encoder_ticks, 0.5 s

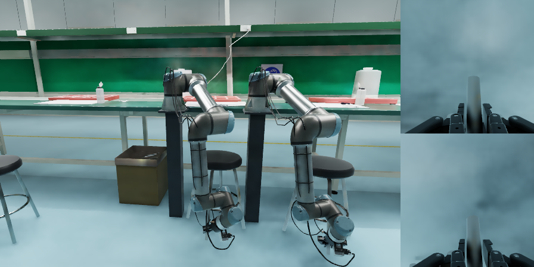R joints -67 27 49 -134 -70 -154, -311 -634 74, 59 -12 -80, 16 99 -3, 28. L joints 298 27 52 -124 -102 183, -267 24 78, 51 51 -70, -55 81 18, 29. Camera -1438 -62 949, 97 10 -24, 11 -99 0
1284,2350,2610,521,1248,298,28,5440,2352,2634,641,890,4135,29

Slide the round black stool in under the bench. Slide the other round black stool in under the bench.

1301,2327,2683,468,1257,312,0,5458,2335,2712,580,892,4150,0
